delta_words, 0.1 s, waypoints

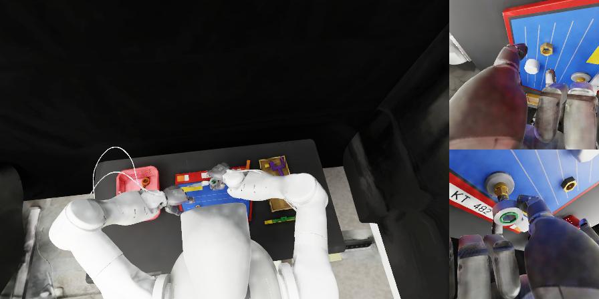R -61 1218 399, -18 98 -5, 30 0 -95, 38, tips -52 -71 198, -49 -119 198, -26 -77 96, -8 -80 90, 10 -87 79. L -193 1194 272, 13 99 -10, 61 0 79, 46, tips -51 69 196, -50 125 197, -25 79 99, -6 81 93, 14 87 83. Camera 1295, -1 90 43, 100 1 0

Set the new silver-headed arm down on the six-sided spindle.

R down 4 tipaway 0 close 38t500500500i500500500 L right 0 tipaway 0 close 1i500500500
